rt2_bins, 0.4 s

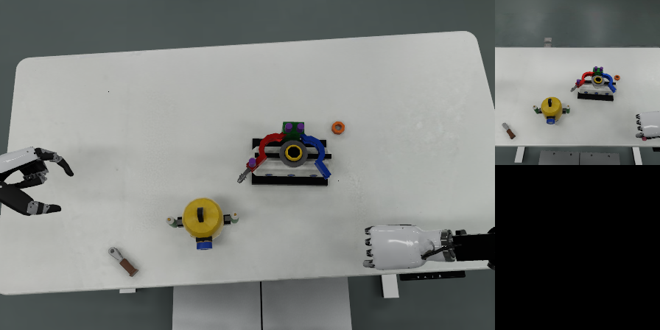R 235 -243 46, -34 3 -94, 9 100 0, 14, tips -41 130 186, -46 167 205, -49 122 152, -69 128 142, -89 134 133. L 348 347 220, -23 -83 -51, 97 -14 -20, 59, tips 37 84 198, 40 174 210, 44 111 155, 65 115 148, 87 119 142. Camera 158 27 959, 30 0 -95, 0 -100 0

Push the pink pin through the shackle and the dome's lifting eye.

0 126 146 128 127 130 139 255 128 128 128 128 128 128 128 128 128 128 128 128 128 128 128 128 128 128 128 128 128 98 128 128 128 128 128 128 128 128 128 128 128 128 128 128 128
